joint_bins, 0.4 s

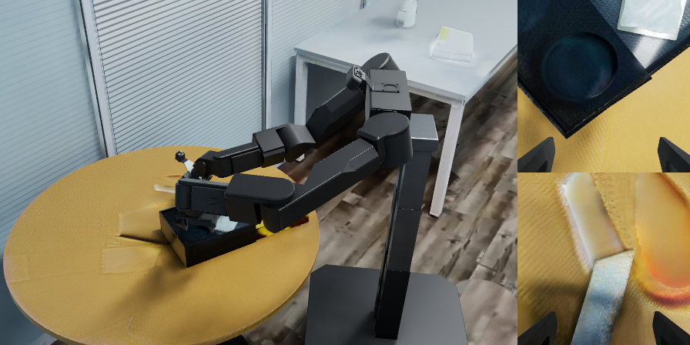R joints -51 -14 34 -35 -25 -55 49, 634 -44 30, 50 -22 -84, -41 -91 0, 68. L joints 77 -43 -81 54 58 -78 -50, 511 299 146, -1 -26 -97, -100 1 1, 74. Camera 161 1562 1229, 11 -82 -56, -99 -14 0

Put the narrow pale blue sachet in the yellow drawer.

125 127 131 143 111 133 108 172 128 128 128 128 128 128 128 193
